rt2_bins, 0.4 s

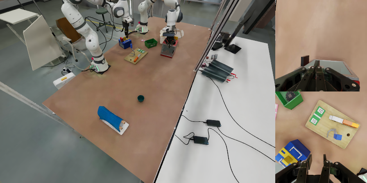R 100 -96 227, 2 3 -100, 45 -89 -1, 36. L 601 45 160, 20 -18 -96, -98 -10 -19, 1. Camera 882 -1151 891, -31 49 -81, 86 51 -2

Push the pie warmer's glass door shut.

0 86 147 119 124 130 70 154 128 128 128 128 128 128 252
